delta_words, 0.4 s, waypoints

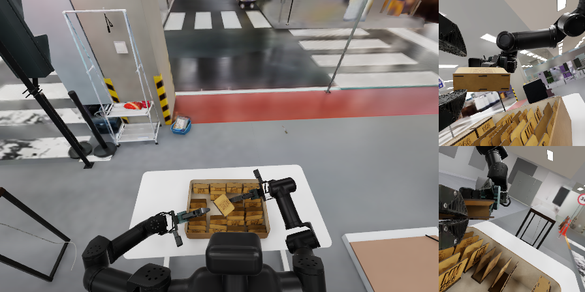R 48 1029 564, -96 21 -16, 11 86 49, 3. L -64 1025 512, 95 -4 31, -7 93 36, 49. Camera 1249, -1 72 69, 100 1 0

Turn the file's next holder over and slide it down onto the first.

R right 8 up 2 near 4 tipnear 11 cw 1 tipleft 8 close 3 L right 10 away 2 tipnear 3 tipright 4 open 1
